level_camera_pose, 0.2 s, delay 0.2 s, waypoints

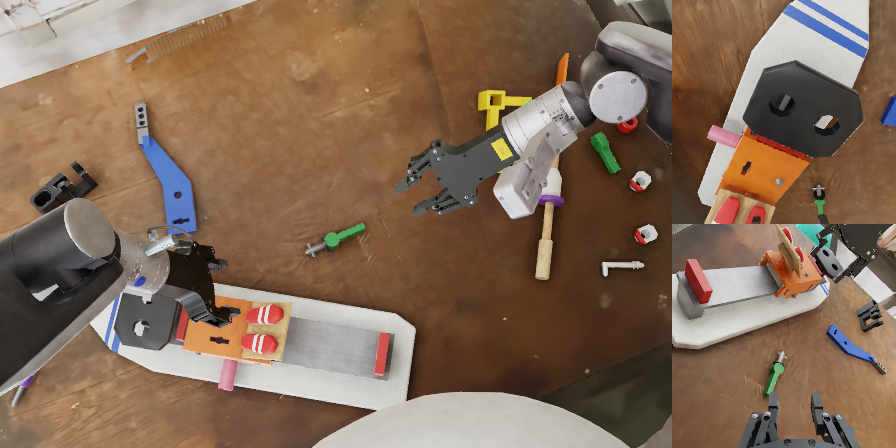R 99 826 280, -78 54 -31, -60 -52 61, 31. L -137 830 163, 41 91 3, -29 10 95, 55. Camera 979, 0 96 28, 100 0 0
R525707320422554469440448561031 L466708291541591503471510595055

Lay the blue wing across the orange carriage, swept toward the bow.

R525706320422554469440448560032 L462712298533594508446513583054
